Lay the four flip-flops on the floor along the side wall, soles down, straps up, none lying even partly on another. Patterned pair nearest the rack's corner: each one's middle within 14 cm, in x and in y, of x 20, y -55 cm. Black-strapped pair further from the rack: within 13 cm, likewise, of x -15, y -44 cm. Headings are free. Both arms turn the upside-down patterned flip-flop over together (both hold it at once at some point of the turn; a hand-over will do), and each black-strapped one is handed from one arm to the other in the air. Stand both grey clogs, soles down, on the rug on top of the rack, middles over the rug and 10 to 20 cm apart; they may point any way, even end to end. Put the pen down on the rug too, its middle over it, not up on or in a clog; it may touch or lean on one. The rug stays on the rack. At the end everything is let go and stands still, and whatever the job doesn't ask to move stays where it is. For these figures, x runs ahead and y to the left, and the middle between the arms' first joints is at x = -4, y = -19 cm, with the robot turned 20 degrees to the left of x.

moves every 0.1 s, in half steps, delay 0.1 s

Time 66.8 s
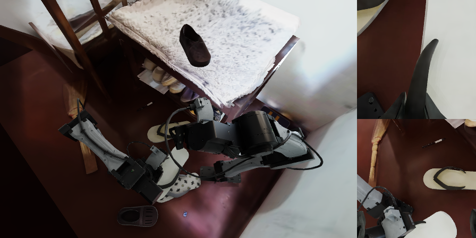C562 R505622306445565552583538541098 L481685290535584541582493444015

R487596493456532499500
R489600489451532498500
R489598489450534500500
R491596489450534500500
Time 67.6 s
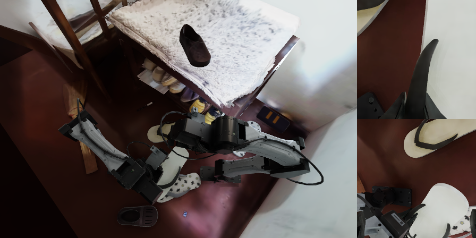C562 R503648306460585534589545493098 L481685290535584541582493444015

R500586486449532496500
R498584486449532496500
R498562486463524496500
R498556486465520496500
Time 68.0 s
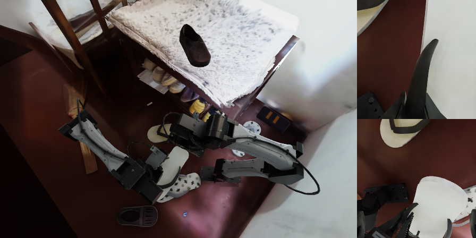C562 R504659305465592519586539469098 L481685290535584541582493444015

R497554490467520496500
R499558492469520494500
R499548492475516495500
R501542492477514495500
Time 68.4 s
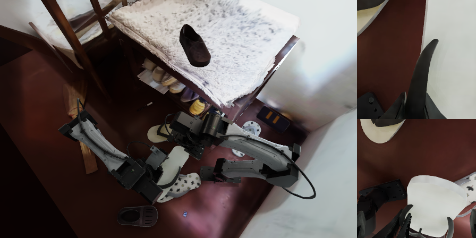C562 R504665304466594509583534456098 L481685290535584541582493444015

R501538494479514494500
R502540496481514494500
R500540496481512494500
R502538496481512494500
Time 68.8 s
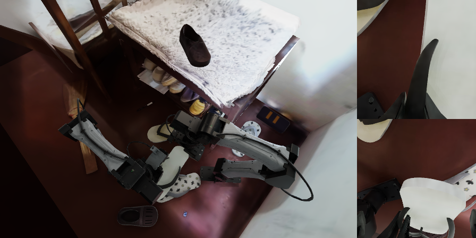C562 R504668303467594504581531450098 L481685290535584541582493444015

R502538496481512494500
R502534496483510494500
R502528496487508493500
R502524498491506495500
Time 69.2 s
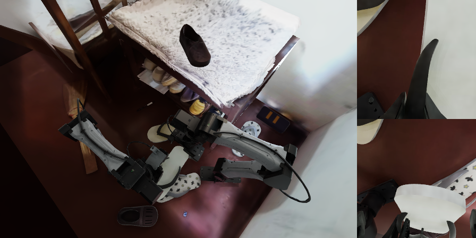C562 R504670303468595499579526445098 L481685290535584541582493444015

R502522498493506495500
R502522500495506495500
R502520500495506495500
R502516500495504495500
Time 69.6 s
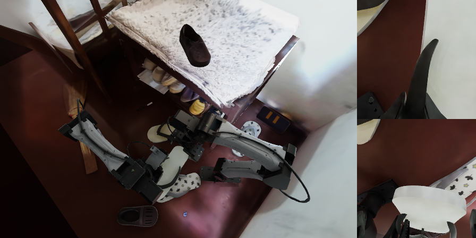C562 R504672303468595498578525443098 L481685290535584541582493444015

R502510500
R500506500
hold
hold
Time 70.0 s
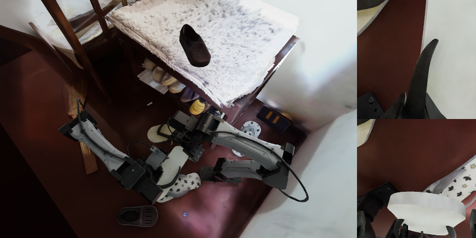C562 R504673303470595497578523442098 L481685290535584541582493444015

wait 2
R502496496504502496500
R501490492505506493500
R501484490509510489500
R499478492513512488500
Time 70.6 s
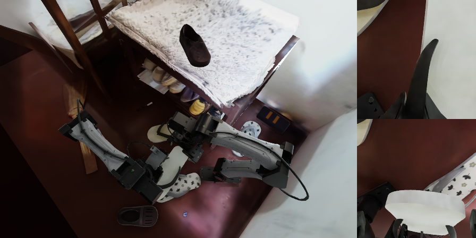C562 R504674302472596497578521441098 L481685290535584541582493444015

R496478498513514490500
R494482503513514492500
R495498505507510491500
R495508507503506492500
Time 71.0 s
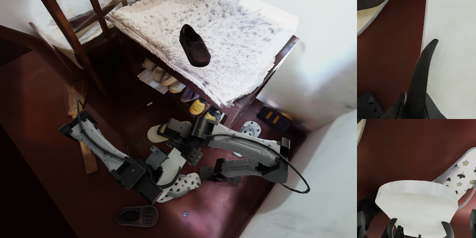C562 R504674300478598500577517438098 L481685290535584541582493444015

R495510507501502492500
R498512504501500492500
R498514504499498494500
R498514502499498494500
